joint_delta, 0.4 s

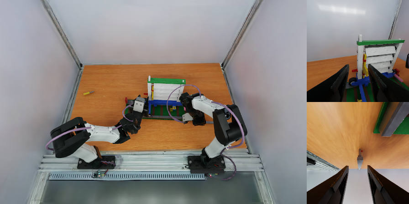R joints 21 93 54 -63 30 -65, 230 -306 62, 0 -53 -85, 100 -1 0, 42. L joints -60 84 27 61 -45 4, 287 44 227, 96 -27 4, -27 -96 -2, 43. Camera -173 -9 944, 52 0 -85, 0 -100 0

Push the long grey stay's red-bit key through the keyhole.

R445485470569483427494 L500500500500500500501
